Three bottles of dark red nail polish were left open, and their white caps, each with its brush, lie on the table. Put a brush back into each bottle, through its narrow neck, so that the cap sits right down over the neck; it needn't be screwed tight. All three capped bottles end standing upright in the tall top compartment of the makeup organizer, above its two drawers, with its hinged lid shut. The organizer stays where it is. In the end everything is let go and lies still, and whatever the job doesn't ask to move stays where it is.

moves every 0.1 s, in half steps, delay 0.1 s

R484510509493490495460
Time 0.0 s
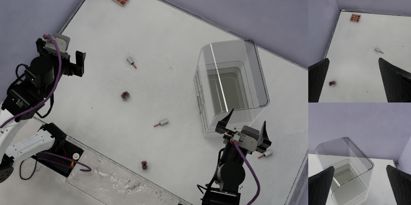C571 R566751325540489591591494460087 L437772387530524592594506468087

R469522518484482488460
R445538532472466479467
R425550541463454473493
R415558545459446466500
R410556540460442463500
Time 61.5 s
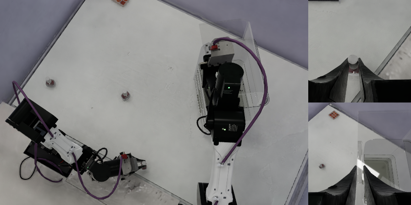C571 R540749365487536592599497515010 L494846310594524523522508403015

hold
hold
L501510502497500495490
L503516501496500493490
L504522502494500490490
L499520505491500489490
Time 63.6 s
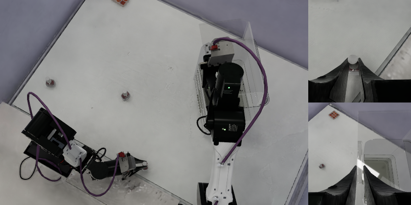C571 R540749365487536592599497515010 L495851310596518522522501403015

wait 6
L498502501501500502534
L498504501501500502534
L500502500501500502530
L503494498
L505492497
L507490496
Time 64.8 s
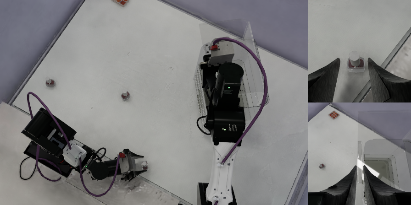C571 R540749365487536592599497515010 L494853311595520522522504403048

L507490496
L500470496
L493452492
L487434489497500499500
L481434490499498505500
L479460491500500521500
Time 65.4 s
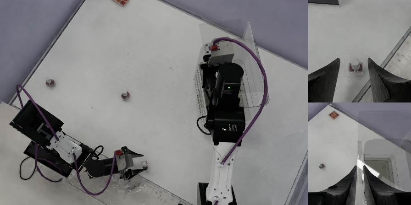C571 R540749365487536592599497515010 L493842310596516521522499402048

L479484496502500531500
L478520501502500547500
L475546501501504557500
L471556498497504562514
L464556502496502560514
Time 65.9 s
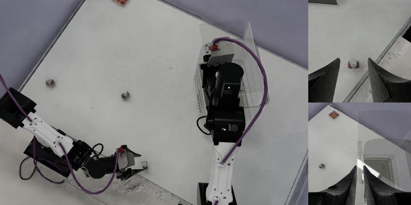C571 R540749365487536592599497515010 L491838309592534520520501402052

L464546498492502551510
L466538497493502541500
L476526498494500526500
L486514496496498516500
L495502496495498507500
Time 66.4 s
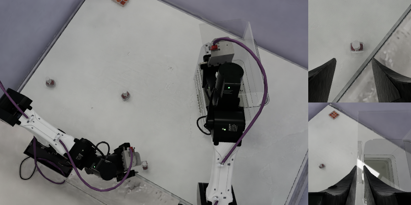C571 R540749365487536592599497515010 L486844310582555517518504402062

L501494495495498503500
L504492495
L507490496
L507490496
L505494497
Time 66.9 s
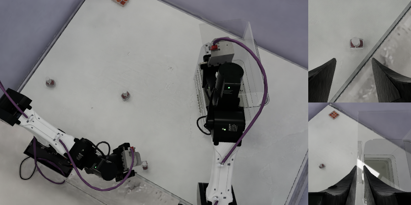C571 R540749365487536592599497515010 L486843309581556517519502402062

hold
hold
L501504502
hold
hold
hold
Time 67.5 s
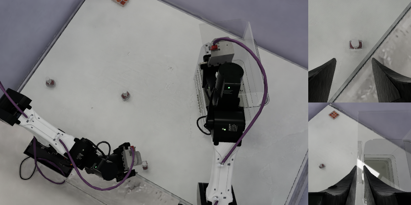C571 R540749365487536592599497515010 L486844309581556517519502402062

hold
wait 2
L516524500502492499500
L529544502502486499500
L536556502500482500500
L534536506499482494500
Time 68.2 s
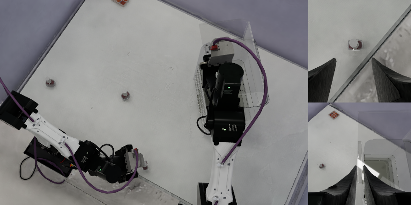C571 R540749365487536592599497515010 L488852309577560521522506403062

L535518508496486489500
L535508508496488486500
L531510510497490488500
L524512509498492489500
L518510508499494491500
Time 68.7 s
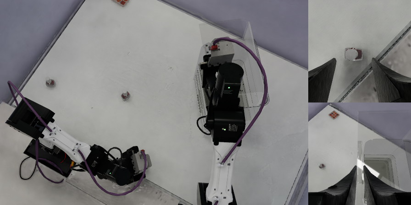C571 R540749365487536592599497515010 L493856310578558524527503404062

L517508509500494493500
L512514509500494496500
L510516510
L509512508
L507506508
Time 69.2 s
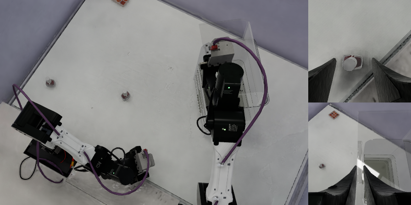C571 R540749365487536592599497515010 L496859310578557525529502404062

L503502505
hold
L498502504
L498504504
L496504505
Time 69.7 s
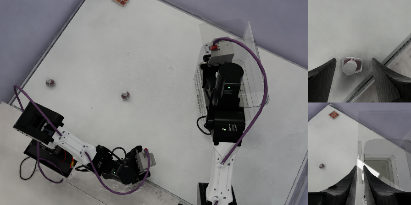C571 R540749365487536592599497515010 L496858310579556525530501405062

L496504505
L494506506
L492508507
L491508505
L493506504
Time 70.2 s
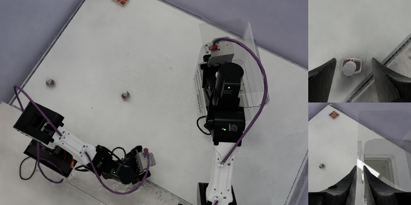C571 R540749365487536592599497515010 L496859310579556525530501405062

L498502504
hold
hold
L498500501503500501460
L498500501503500501460
L498502501503500501460
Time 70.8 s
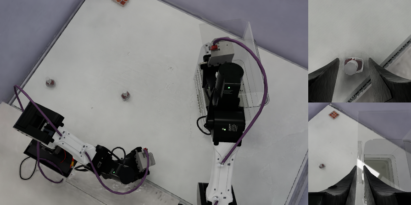C571 R540749365487536592599497515010 L496859311579556526530502405034

L497502499501500502467
L497502499500500500467
L499502498500500500467
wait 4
L500478500
L500456500
L517428522499502503490
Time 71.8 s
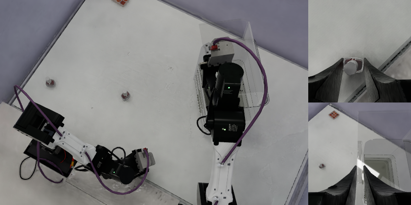C571 R540749365487536592599497515010 L495858312578557527531504405034

L539400540
L569380564495506496490
L581380580495510496490
L578394591497516499490
L579400593497522499490
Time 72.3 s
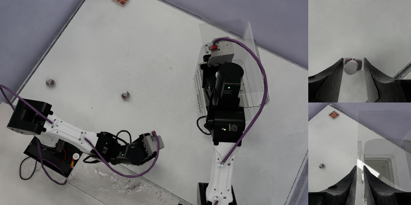C571 R540749365487536592599497515010 L505843328576557531535503407034

L578400596497526499490
L579406597497530499490
L574414600497532499490
L571414600497534499490
L568412602499534494490
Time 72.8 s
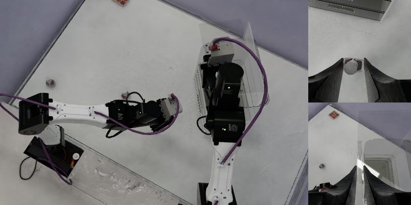C571 R540749365487536592599497515010 L520828356577558527531503405034

L568406602498534489490
L558410589499534482490
L551414577500532479490
L540424546500530477490
L537426525502526476490
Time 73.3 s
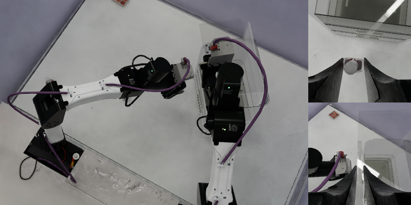C571 R540749365487536592599497515010 L528819377581554520524501403034

L529438502501522478490
L526440492502518480490
L523442491503516482490
L522444494503512482490
L521444497503512482490
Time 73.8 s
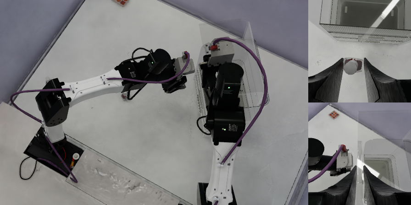C571 R540749365487536592599497515010 L529818377583553515519499402034

L521444497503510482490
L520448498504508484490
L513464499503506489490
L505482497501504495490
L499494498
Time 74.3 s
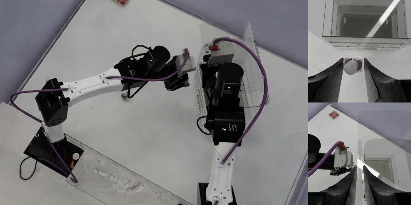C571 R540749365487536592599497515010 L533811377588546512514500401034

hold
hold
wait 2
L527504510
L555506519501502502490
L560506521
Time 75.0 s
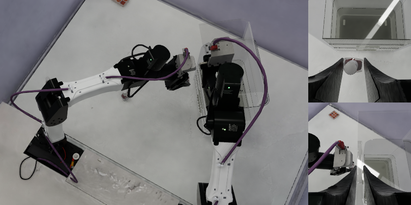C571 R540749365487536592599497515010 L535809378589544512514500401034

L567522517
L567532508496502509490
L559524505497502506490
L565528501496502509490
L569534495495502512490
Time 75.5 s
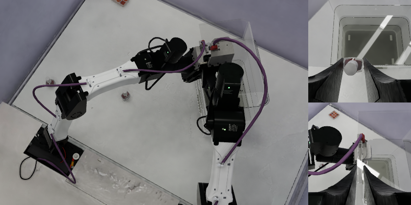C571 R540749365487536592599497515010 L549810384589543512513501401034

L555530491496502509490
L548548491495500515490
L539564491493498520490
L542568497496496521490
L534578494494496522490
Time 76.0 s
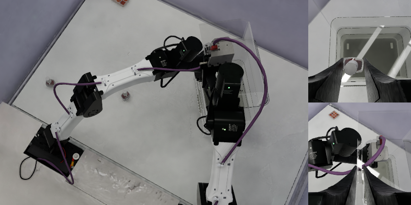C571 R540749365487536592599497515010 L561812386589544511511501401034

L514578488493496525490
L506570490494498522490
L501556490497498518490
L503550489497498515490
L503544489498498513490
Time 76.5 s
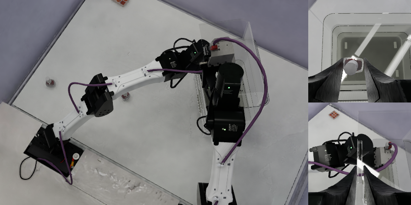C571 R540749365487536592599497515010 L564821385585551510512500401034

L503544489498498513490
L500544488498498513490
L501544490500498512490
L501544490500498512490
L500544488500498512490
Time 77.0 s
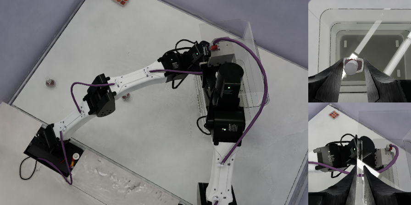C571 R540749365487536592599497515010 L564824385584553510512500401034

L500540488499500510490
L500536488499500510490
L500534488499500510490
L500534488499500510490
L500532488498500508490
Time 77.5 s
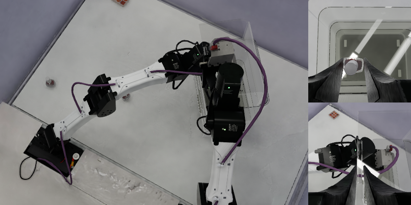C571 R540749365487536592599497515010 L564826385584554510512500401034

L500528488498500508490
L498524489500498507490
L498518492499498505490
L498510497
L497506502
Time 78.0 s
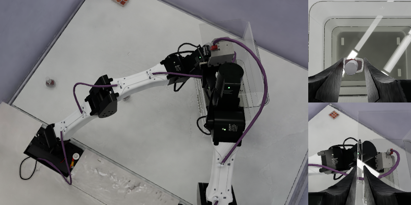C571 R540749365487536592599497515010 L565829383582556510512500401034

L496506505
L497504502
L497504502
L497504499
L497504499
L499504498
L499504498
hold
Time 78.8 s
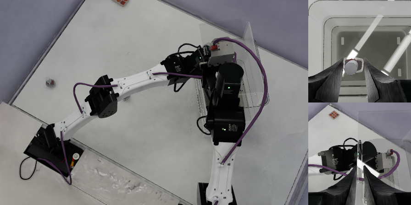C571 R540749365487536592599497515010 L564830384582557510512500401034

hold
hold
hold
L500500500500500500515
L500500500500500500515
L500500500500500500514
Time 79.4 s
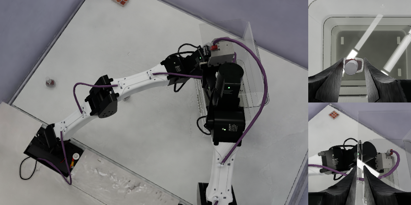C571 R540749365487536592599497515010 L564830384582557510512500401046

hold
hold
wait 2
L493486500501500497500
L485474497501500495500
L470450496502500487500
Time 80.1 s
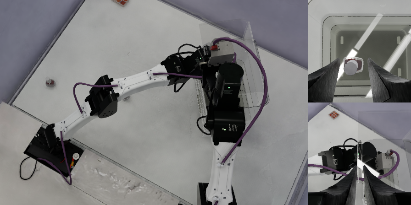C571 R540749365487536592599497515010 L563833383580559509512499401048

L462404494504502479500
L441386495505502476500
L427380498504500475500
L405386499504500475500
L391392498505498476500
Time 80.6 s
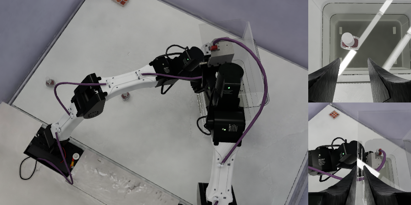C571 R539749365486536592599497516010 L548823381583554510513499401048

L374420494505494481500
L362448492504490486500
L357482492502480492500
L355500496501472495500
L353516502502464496500
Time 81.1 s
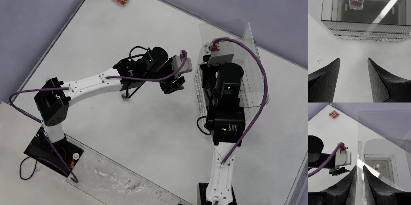C571 R539749365486536592599497516010 L521821377582554516521498402048

L352524507503460498500
L354530511505456497500
L355534512505454497500
L354542511505454497500
L355546510505452497500
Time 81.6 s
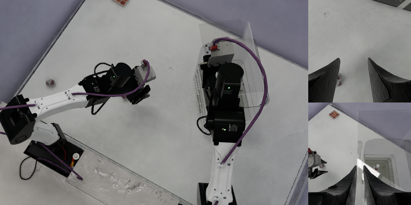C571 R539749365486536592599497516010 L489832374574558535544499410048

L370546510505456497500
L387544508505460497500
L418534510503468498500
L442528511503474498500
L469512514503484498500
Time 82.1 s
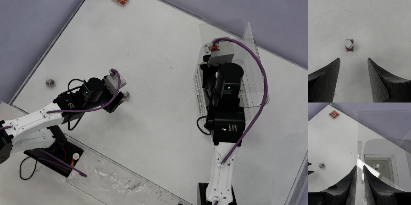C571 R539749365486536592599497516010 L467842373564558551562500422048

L484504512502490499500
L495494512503494498500
L499490510503494498500
L499490510503496498500
L499490510503496498500
